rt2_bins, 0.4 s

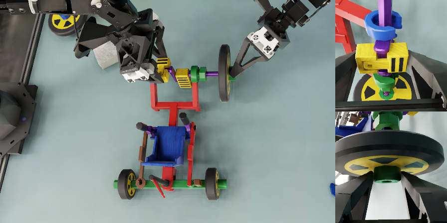R 89 -141 75, -60 74 -31, 48 2 -88, 29. L 86 12 106, -15 -26 -95, 99 -1 -16, 51. Camera -244 -205 707, 34 29 -89, 10 -96 -27

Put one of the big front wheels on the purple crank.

0 128 130 128 128 128 128 198 128 128 128 128 128 128 108
